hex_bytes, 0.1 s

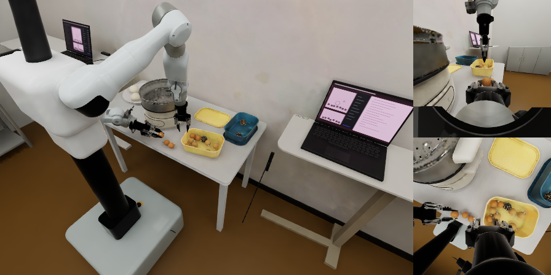R -133 794 922, -1 100 1, 100 1 -9, 44. L -272 846 944, 93 30 -21, -23 0 -97, 36. Camera 913, 0 68 74, 100 0 0

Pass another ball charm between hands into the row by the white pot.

7F784780C7F88008087E47C97FE7F67FF7F77FFBC6
